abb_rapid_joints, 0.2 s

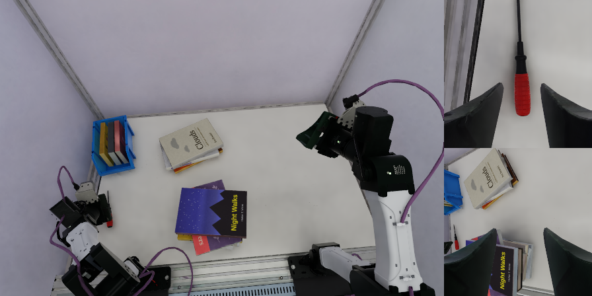R joints 1 67 97 -61 -14 29, 283 -245 399, 84 25 -49, -6 -85 -52, 51. L joints 44 70 32 -13 23 26, 240 463 63, 69 13 -72, 18 -98 0, 41. Camera -101 14 976, 54 -2 -84, -7 -100 -2
T_ROB_R: MoveAbsJ [0.5,67.1,97.4,-60.8,-13.7,29.3], vmax, fine, tool0;
T_ROB_R: g_MoveTo 51.1;
T_ROB_L: MoveAbsJ [43.8,69.6,32.0,-13.1,22.9,25.7], vmax, fine, tool0;
T_ROB_L: g_MoveTo 40.5;

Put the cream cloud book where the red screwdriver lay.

T_ROB_R: g_MoveTo 50.1;
T_ROB_L: MoveAbsJ [43.8,69.2,32.0,-13.3,22.9,25.7], vmax, fine, tool0;
T_ROB_L: g_MoveTo 39.8;
